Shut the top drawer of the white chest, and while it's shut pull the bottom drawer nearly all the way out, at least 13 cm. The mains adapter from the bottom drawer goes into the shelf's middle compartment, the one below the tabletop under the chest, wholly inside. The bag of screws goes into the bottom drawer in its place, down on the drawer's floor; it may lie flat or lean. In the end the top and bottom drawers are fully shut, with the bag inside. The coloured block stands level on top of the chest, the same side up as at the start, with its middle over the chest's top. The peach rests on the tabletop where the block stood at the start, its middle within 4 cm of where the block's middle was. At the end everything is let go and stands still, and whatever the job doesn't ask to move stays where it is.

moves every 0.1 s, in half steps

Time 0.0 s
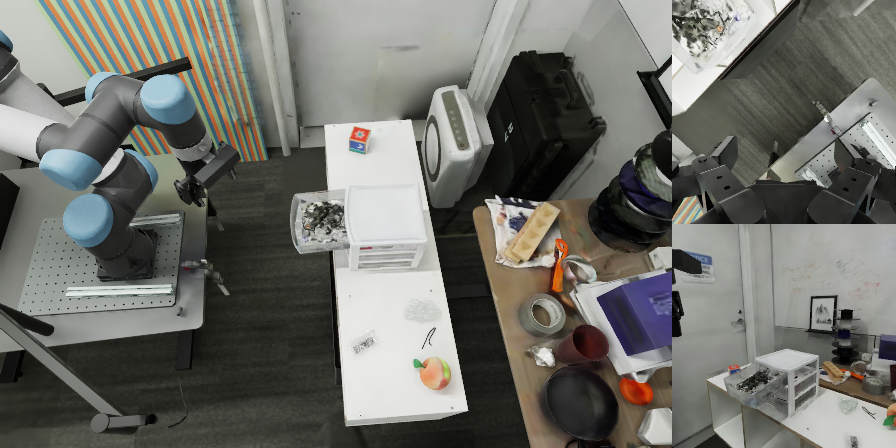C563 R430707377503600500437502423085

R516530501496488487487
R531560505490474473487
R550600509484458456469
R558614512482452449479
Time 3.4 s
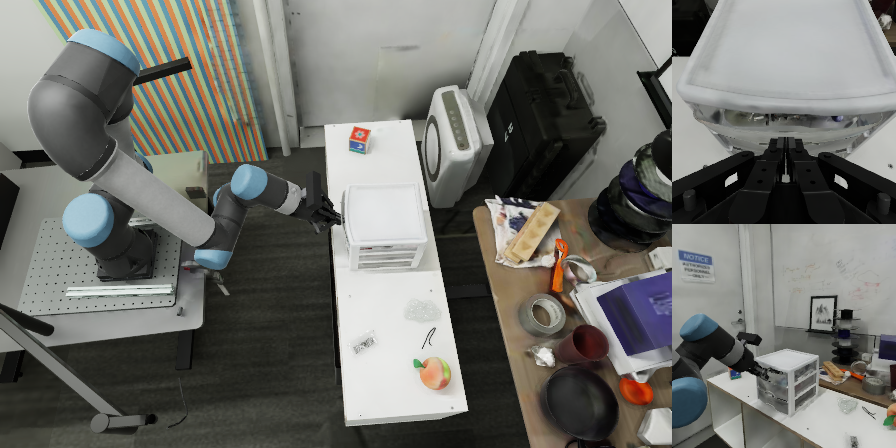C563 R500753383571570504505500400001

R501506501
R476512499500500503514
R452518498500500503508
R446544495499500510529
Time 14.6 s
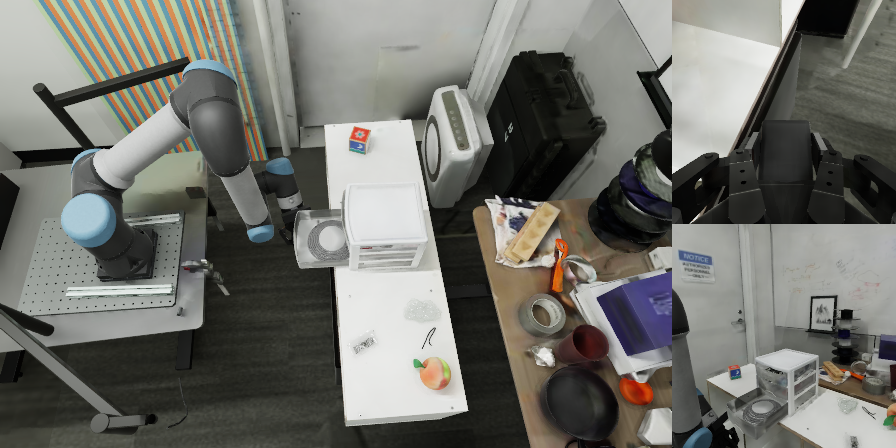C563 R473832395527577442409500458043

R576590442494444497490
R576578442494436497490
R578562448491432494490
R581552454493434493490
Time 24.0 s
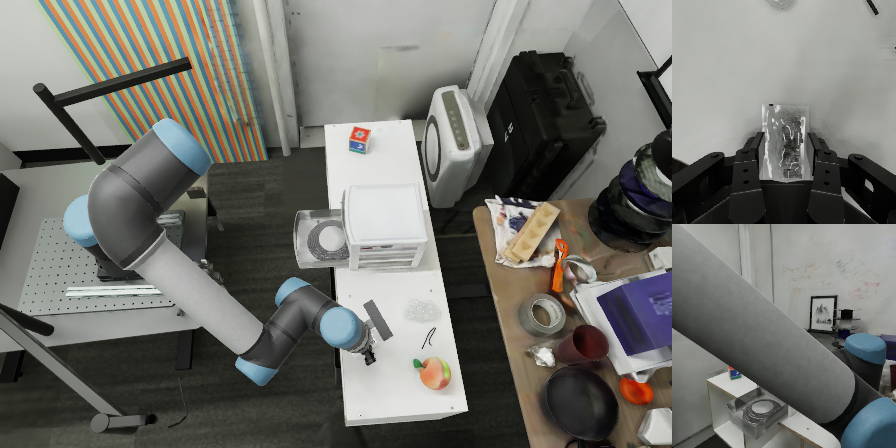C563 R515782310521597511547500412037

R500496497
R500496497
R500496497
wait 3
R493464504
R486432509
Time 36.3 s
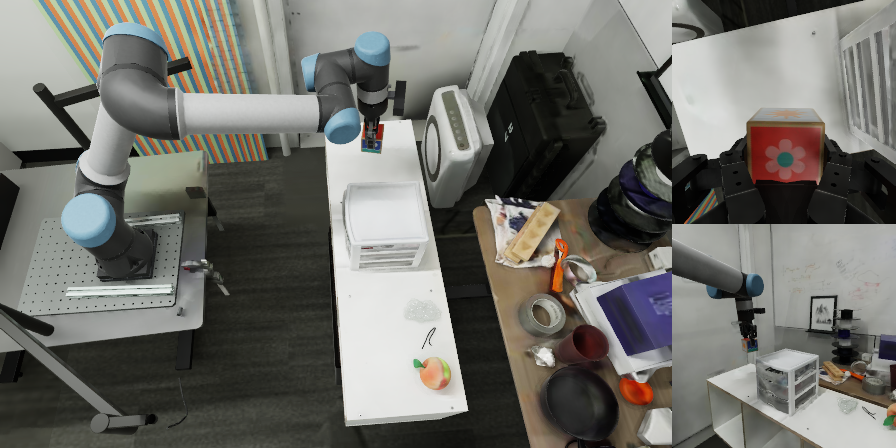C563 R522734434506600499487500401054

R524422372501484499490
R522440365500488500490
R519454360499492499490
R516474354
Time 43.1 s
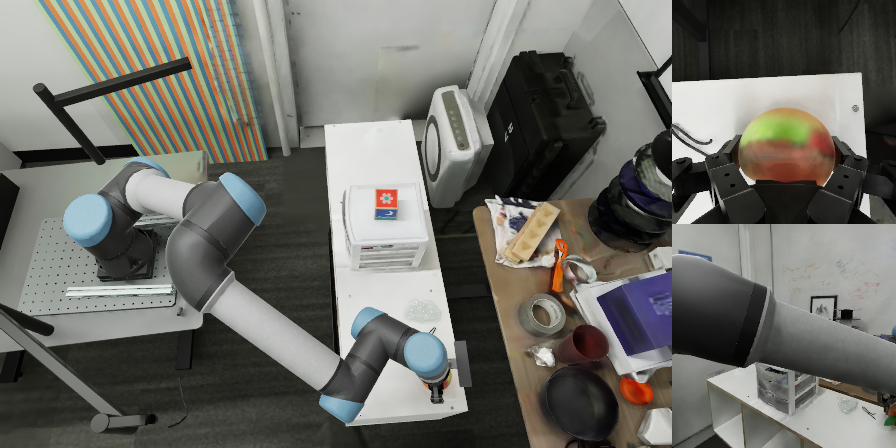C563 R558779289526597501501500400071

R500498506
R500498506
R500498506
R500498506
R499498504
R490464510
R482432513
R458400529
R441390540
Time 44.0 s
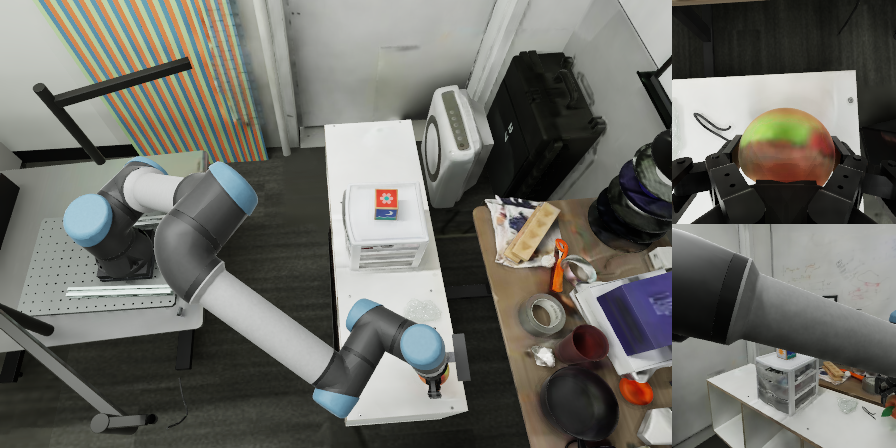C563 R554768292526597501501501400071

R412414562
R398448576
R385476587499500496490
R387480588
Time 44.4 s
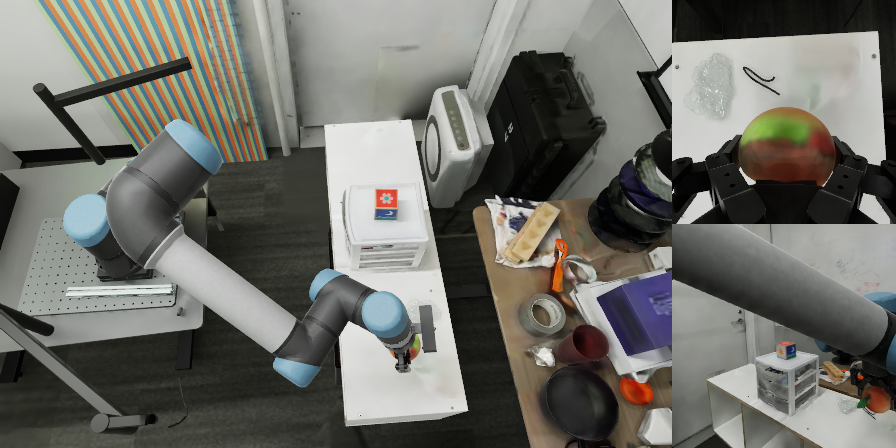C563 R535760305526596501501500400071

R387482588
R387484588500500497490
R387482588
R385484589499500496490
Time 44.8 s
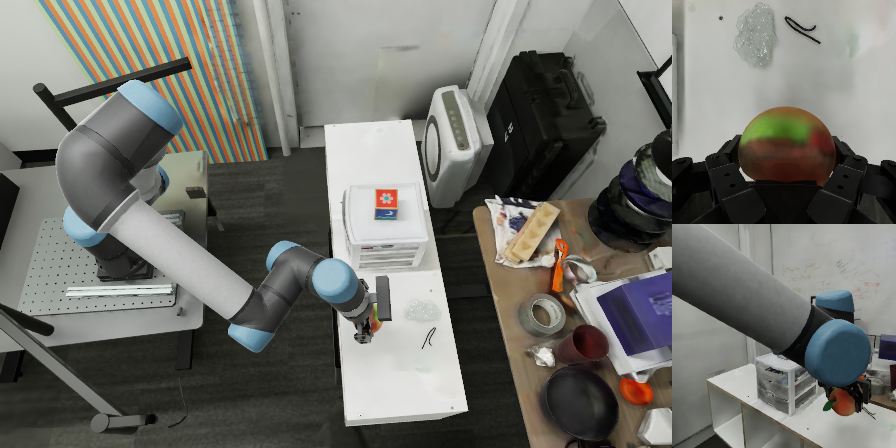C563 R514758320528596501501500400071

R390484594
R392486596499498496490
R404486607
R411488614
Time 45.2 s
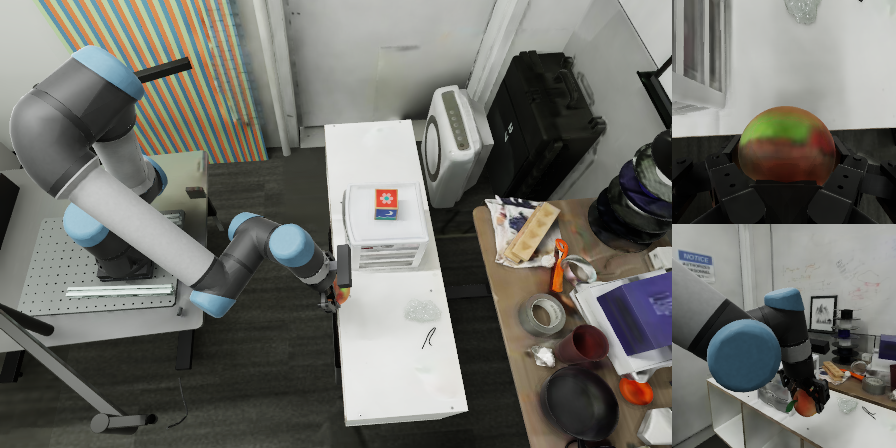C563 R495757338529596501502500400071

R428490626500500497490
R438492630
R455492638
R464494641
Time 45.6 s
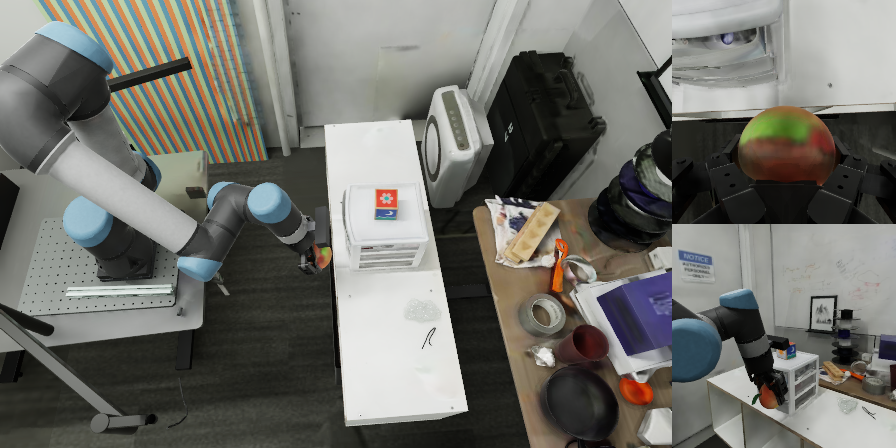C563 R485756361530595501502500400071

R478494643
R484496646
R489496646
R488498644
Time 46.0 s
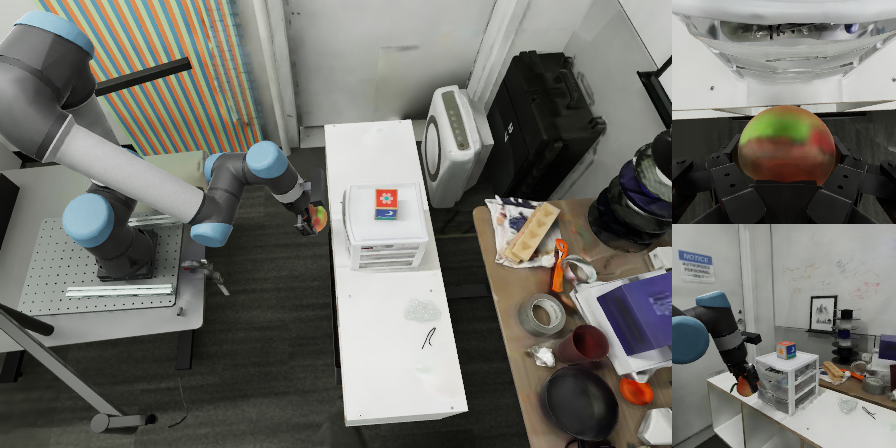C563 R482756387530595501502500400071

R496498644
R504500646
R520502643
R529506640
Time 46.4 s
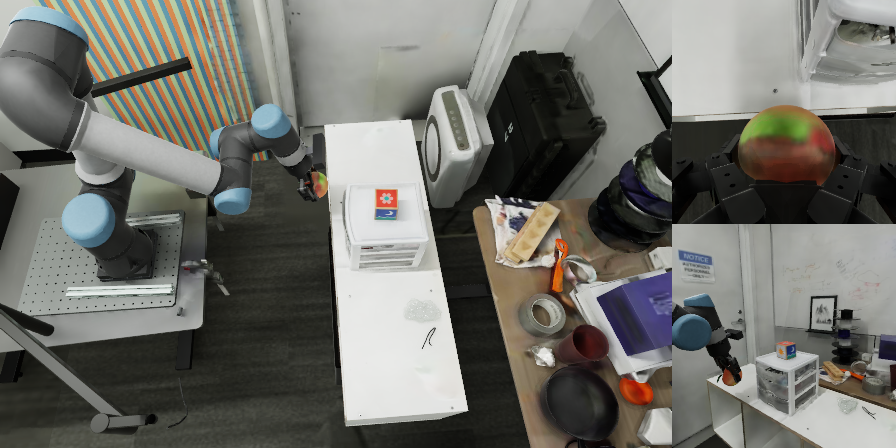C563 R484756413530595501502500400071

R547510635500500503490
R554512634
R570514626
R574516622500500503490
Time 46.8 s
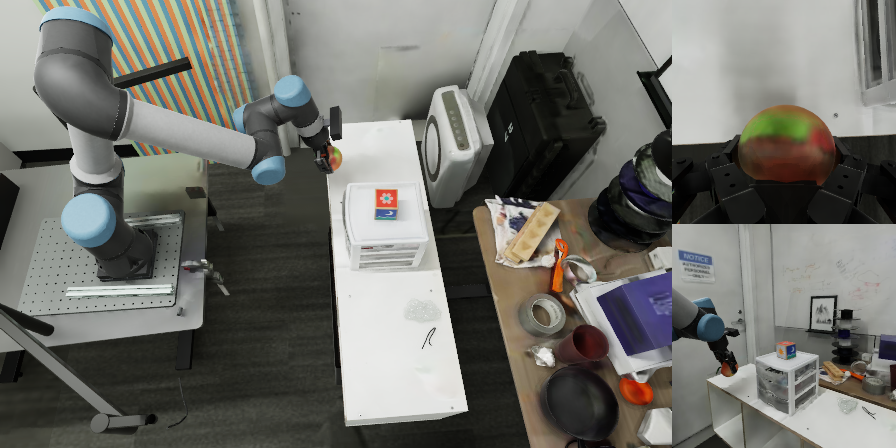C563 R494759436529596501502500400071

R581518618
R581518618499500504490
R581520615
R579522613499500504490
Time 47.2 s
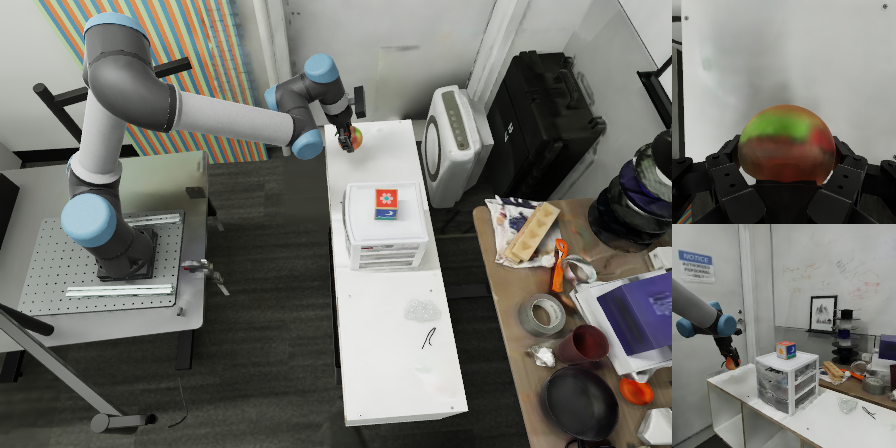C563 R510762457527596500501500400071

R559538588
R542554566
R519564532
R510562518
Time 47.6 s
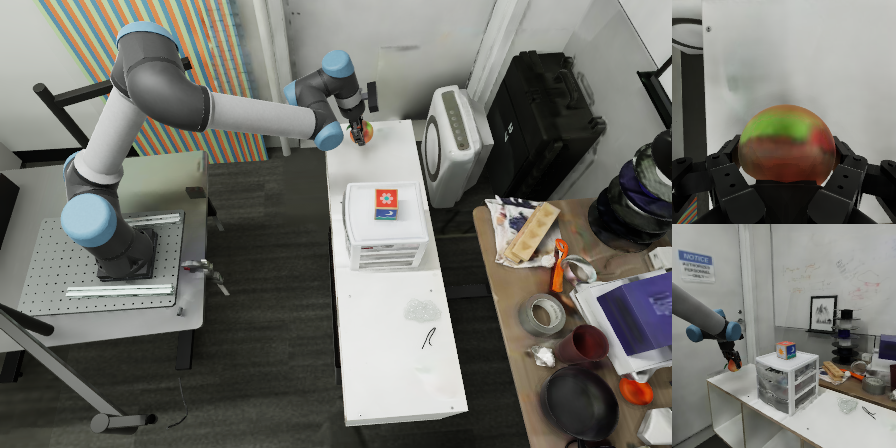C563 R517771468526597500501500400071

R501546504
R499532504
R497520503
R496518501
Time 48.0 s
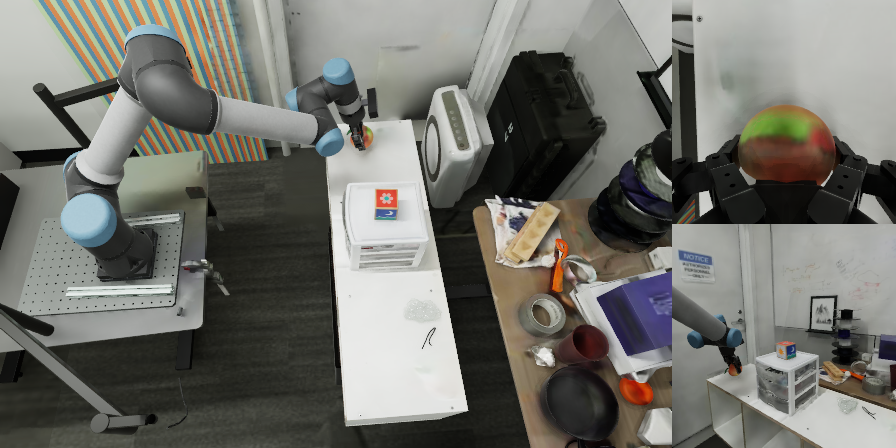C563 R517777468526597500501500400071

R497512500
R497508500
R499504501500500500514
R499502501500500500514
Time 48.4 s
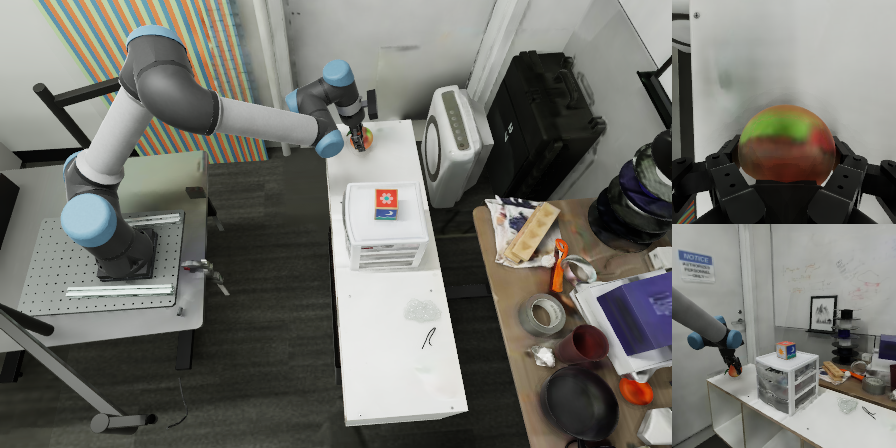C563 R517778468526597500501500400074

R499500501500500500514
R497500500499500501507
hold
hold
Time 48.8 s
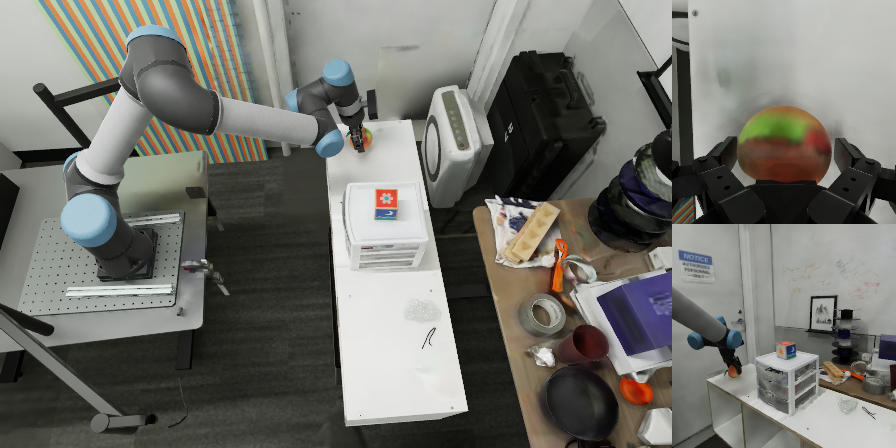C563 R517778468525597500501500400085

hold
hold
R494478500
R489454500
R483434500
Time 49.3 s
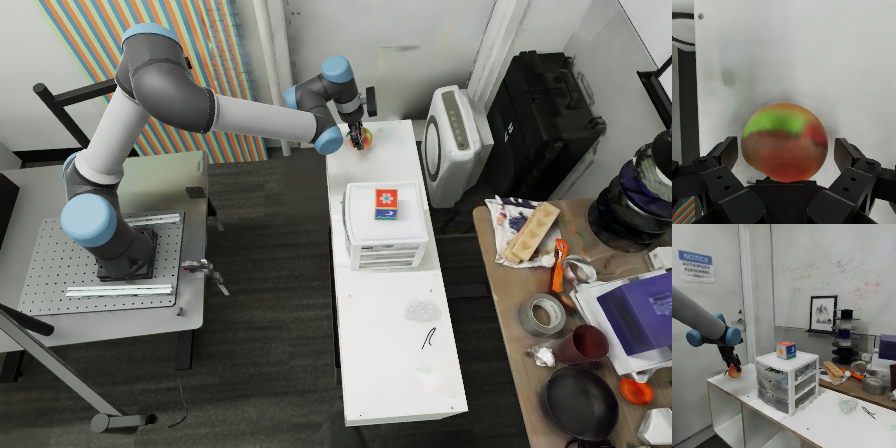C563 R516774468525597500501500400085

R482430502
R479428499
R476428499
R460428498
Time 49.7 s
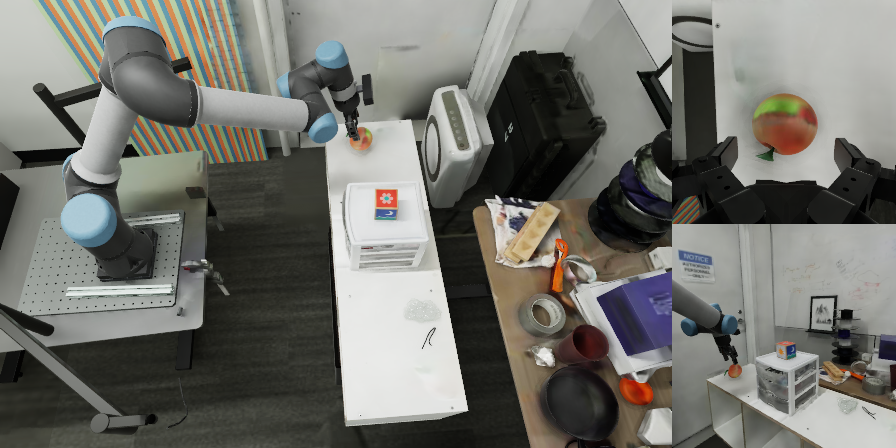C563 R512762468525597500501500400085

R446428498
R443438495
R452448495
R473470496
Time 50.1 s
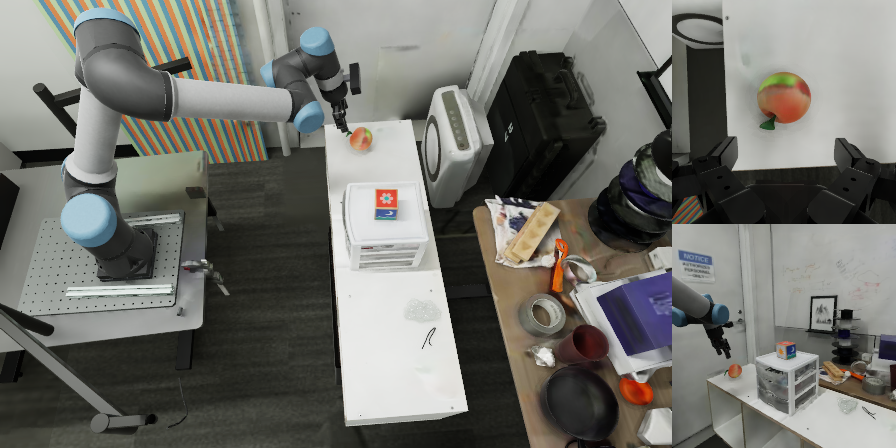C563 R503753468525597500501500400085

R487484499
R499494499
R499496499
hold
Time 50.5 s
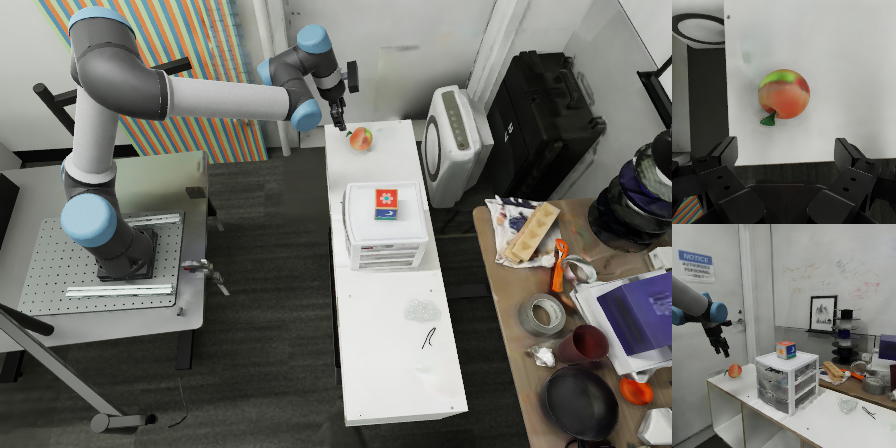C563 R502752468525597500501500400085

hold
hold
hold
hold
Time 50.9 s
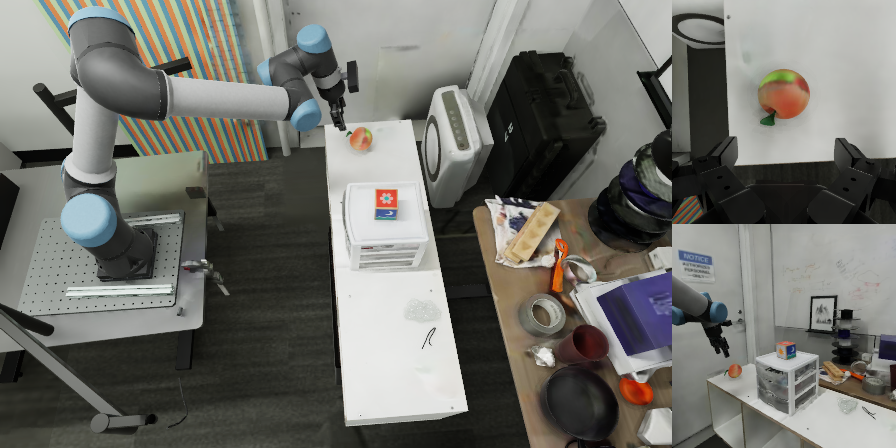C563 R502751468525597500501500400085

hold
hold
hold
hold
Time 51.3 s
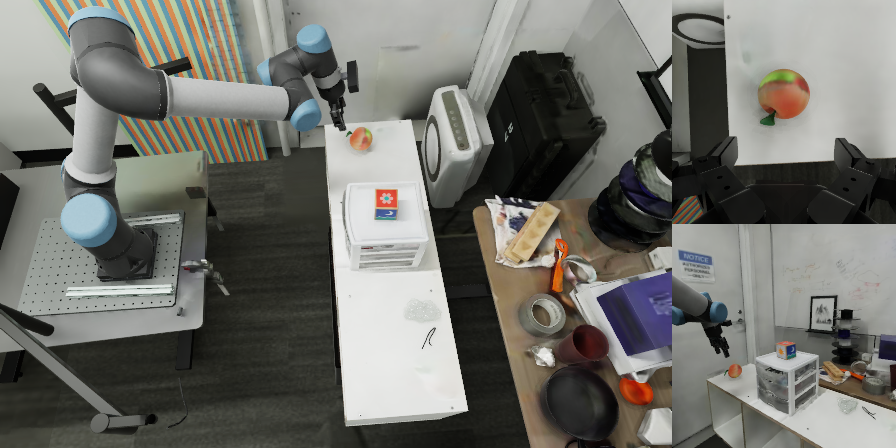C563 R502751468525597500501500400085

hold
hold
hold
hold
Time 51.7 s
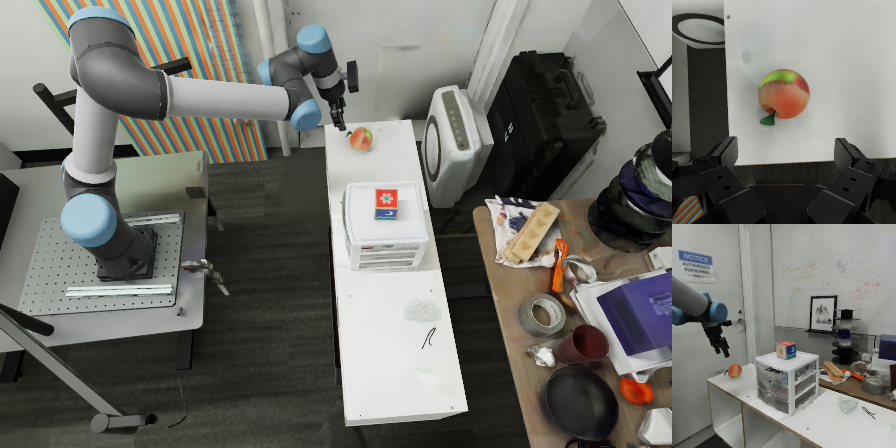C563 R502751468525597500501500400085

done
